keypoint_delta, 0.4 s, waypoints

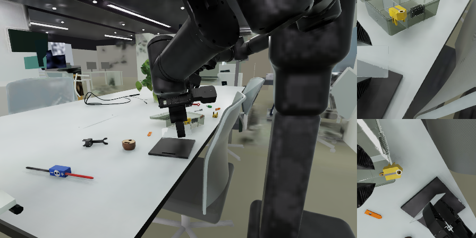R 32 179 874, -21 87 -44, -78 -42 -47, 19. L 7 242 702, 10 78 61, 11 61 -79, 44. Camera 297, 0 28 96, 100 1 0

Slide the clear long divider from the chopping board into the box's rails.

R483504461492500502508501497 L494506493510481532525474513
